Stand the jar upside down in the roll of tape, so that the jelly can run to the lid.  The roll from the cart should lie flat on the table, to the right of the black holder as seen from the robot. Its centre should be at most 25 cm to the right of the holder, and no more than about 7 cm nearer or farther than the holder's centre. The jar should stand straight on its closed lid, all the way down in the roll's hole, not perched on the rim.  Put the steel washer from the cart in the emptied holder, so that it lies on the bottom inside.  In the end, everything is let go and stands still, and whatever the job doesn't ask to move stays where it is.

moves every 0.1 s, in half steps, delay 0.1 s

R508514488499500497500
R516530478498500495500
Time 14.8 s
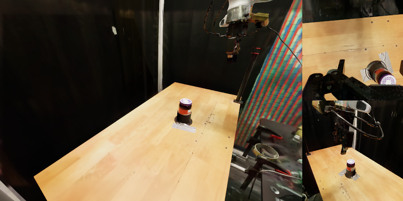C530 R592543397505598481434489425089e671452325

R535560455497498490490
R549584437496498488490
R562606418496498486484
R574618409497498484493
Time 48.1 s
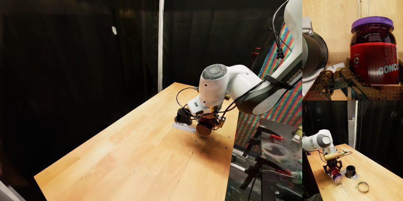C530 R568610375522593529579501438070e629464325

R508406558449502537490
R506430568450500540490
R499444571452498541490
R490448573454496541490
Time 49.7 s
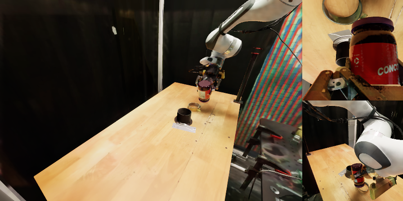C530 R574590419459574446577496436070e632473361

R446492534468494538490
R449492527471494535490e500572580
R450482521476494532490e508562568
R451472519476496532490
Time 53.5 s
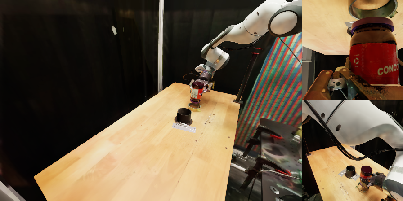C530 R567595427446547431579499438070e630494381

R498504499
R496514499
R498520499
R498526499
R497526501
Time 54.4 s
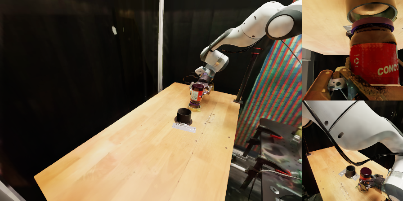C530 R567599427446546430579499439070e630496383

R496512507e506504506
R496508507
R497508508
R500508506
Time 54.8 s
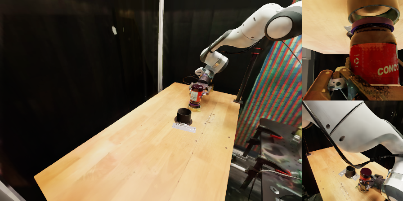C530 R566600427445545429579499438070e630497384

R501510504
R499510504
R499510502
R499510504
R499510504
R501510504
R501518503
R501524503504500495490
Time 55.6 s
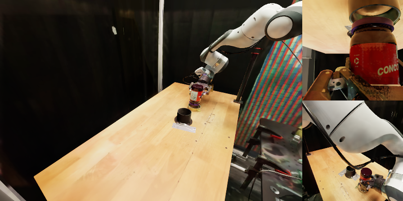C530 R566600427445545430579500438070e630498384

R502530501
R504532501
R504532501
R504532501
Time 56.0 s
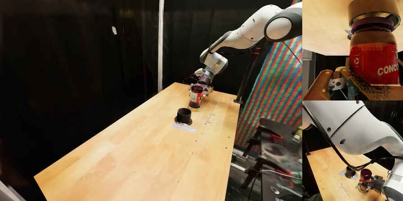C530 R566603427445546430578499438070e630498384

R501532503505498498490
R501532503
R501530503e508508509
R501528503e509508510
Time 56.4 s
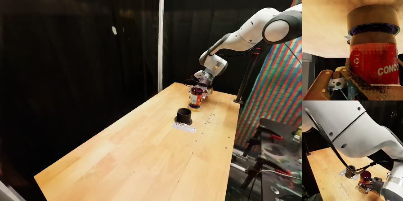C530 R567607427445546430578499438070e630500385

R503526503
R505524504
R506524502
R504526501
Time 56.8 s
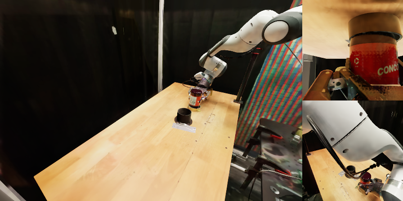C530 R566609427444546431578500437070e631501386

R504522499
R504522499
R504522499
R507520498
R507520498
R507520498
R507520498
R507522498
R507520498
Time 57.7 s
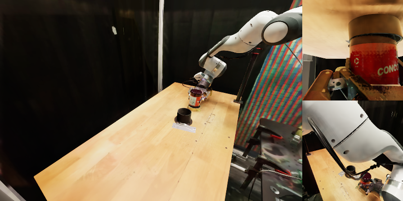C530 R566609427445546431578500438070e631502387

R506520500
R506520500
R506520500
R506520500
R506520500
R506520500
R506520500
R506520500
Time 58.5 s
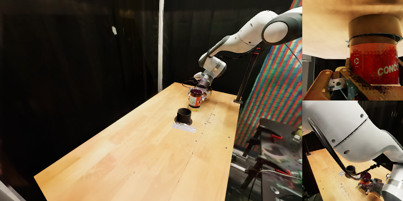C530 R566609427445546430579500438070e631502387

R506520500
R506520500501500496519
R506520500501500496519
R506520500501500496519
R503512499501502498512
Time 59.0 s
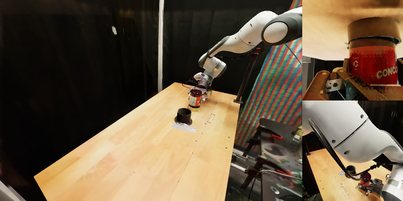C530 R567611427446547430579500439081e631502387

hold
R494492500
R494488500
R494488500
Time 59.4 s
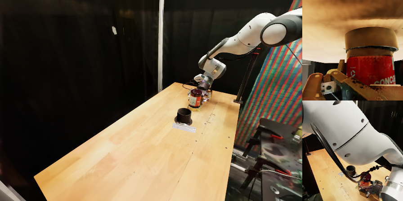C530 R567613428446548431579499438089e631503387

R494488498
R494488498
R494490498
R496490499
R510472514502500501500
R523456531504500499500
R548426552511502493500
R572398563515502488500
R571384508526504475500
R561378445536508464500
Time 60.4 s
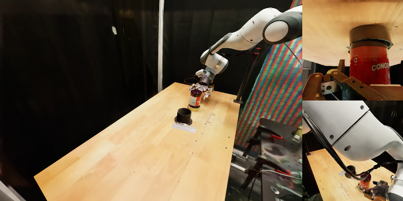C530 R575605437449557436579502439089e633495383

R544388380545512456500e544274306
R531394329550514452500e575268270
R534400296550514452500
R553414273546518452500
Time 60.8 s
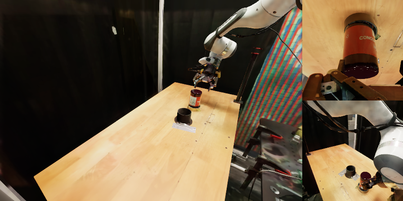C530 R576589430464584459578502437089e639472363

R571442258542522453500
R578462260541524455500
R564478319529518472500
R548480337529520476493
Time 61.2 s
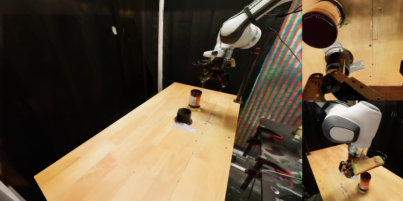C530 R581582405485597480574498433089e654456340

R540486391520520486493
R537490375527524476495
R535506355530530468493
R533518330536534462493
